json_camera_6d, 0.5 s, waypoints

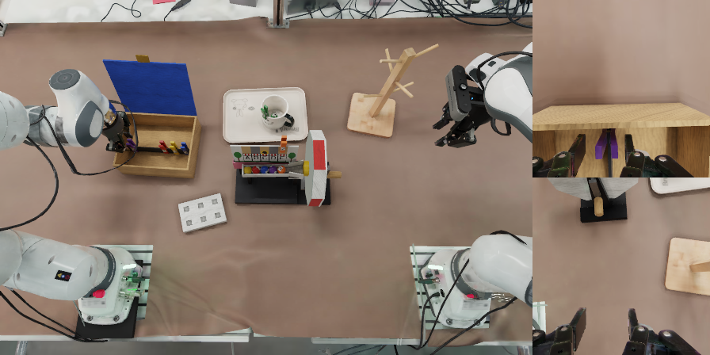R 447 -112 816, -21 36 91, 8 -92 39, 45. L -467 -120 1069, 0 32 95, 8 -94 32, 42. Camera 1046, -1 -32 -95
{"right": {"position": [0.447, -0.112, 0.816], "rotation": [-0.974, -0.157, -0.161, 0.085, -0.919, 0.386], "gripper": 0.045}, "left": {"position": [-0.467, -0.120, 1.069], "rotation": [-0.997, -0.076, 0.023, 0.079, -0.943, 0.323], "gripper": 0.042}}

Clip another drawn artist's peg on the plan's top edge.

{"right": {"position": [0.447, -0.112, 0.816], "rotation": [-0.974, -0.158, -0.161, 0.085, -0.918, 0.387], "gripper": 0.045}, "left": {"position": [-0.465, -0.120, 1.069], "rotation": [-0.997, -0.060, 0.038, 0.069, -0.944, 0.323], "gripper": 0.042}}
